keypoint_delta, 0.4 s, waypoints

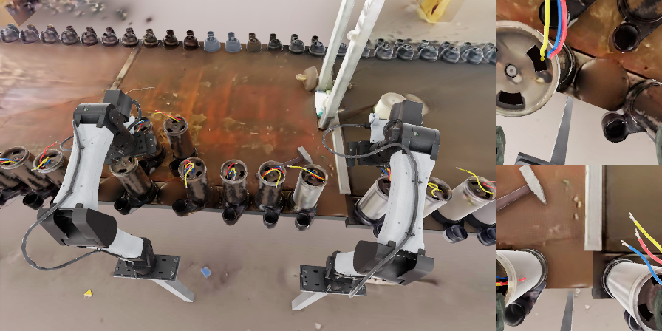R 345 599 437, 4 88 47, 100 -1 -6, 98. L -351 645 478, -8 96 26, 95 0 30, 98. Camera 903, 0 82 57, 100 0 0

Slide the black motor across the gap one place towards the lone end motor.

R500500500 L560495483547498438536500573
